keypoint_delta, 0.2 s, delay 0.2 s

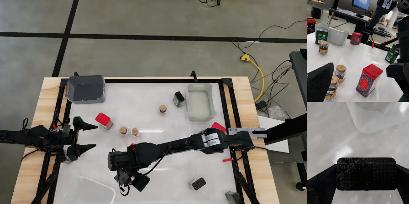R -108 855 9, -34 85 -39, -76 -1 64, 58. L -236 756 168, 99 7 10, 12 -28 -95, 80. Camera 931, 1 92 40, 100 -2 0

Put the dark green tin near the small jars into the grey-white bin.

R539412537483500511508501503 L500460482472594494495553441
